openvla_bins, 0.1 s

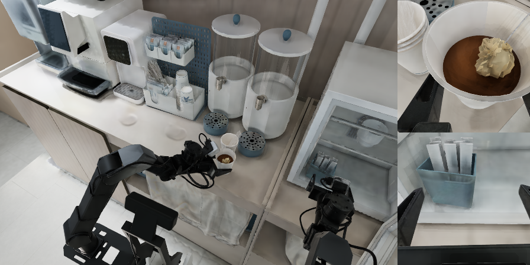R 434 166 838, 45 -52 73, 89 33 -31, 101. L 100 117 976, 88 0 48, 35 68 -64, 65. Camera 880, -1 -68 -73

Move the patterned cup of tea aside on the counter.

126 131 131 127 126 127 254 141 134 128 128 129 131 156
